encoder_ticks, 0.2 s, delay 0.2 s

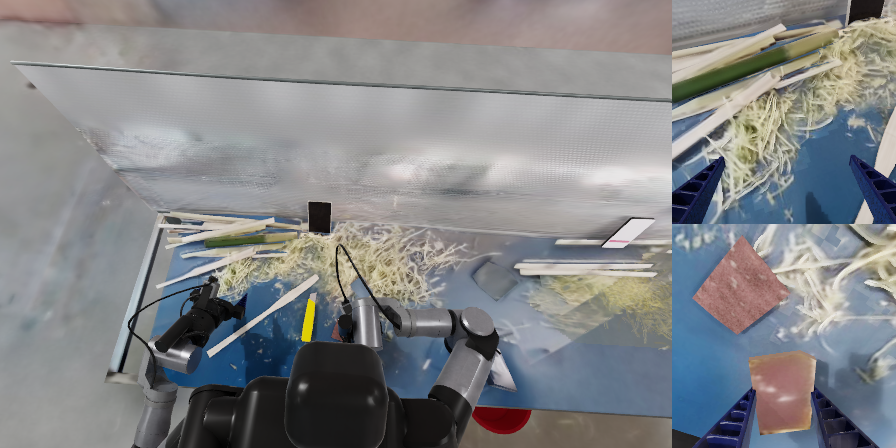R joints -64 -46 61 -133 -72 100 -23, 211 -107 49, 0 0 -100, 49 -87 0, 44. L joints 24 36 25 -142 55 60 97, 342 315 114, 77 -22 -59, -28 -96 -1, 103. Camera 75 -14 1197, 43 1 -90, 6 -100 2
1321,1524,2746,535,1230,3190,1786,44,2326,2458,2338,434,2675,2725,3155,103

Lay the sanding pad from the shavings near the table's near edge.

1349,1529,2846,457,1313,3165,1872,28,2326,2458,2338,434,2675,2725,3155,103
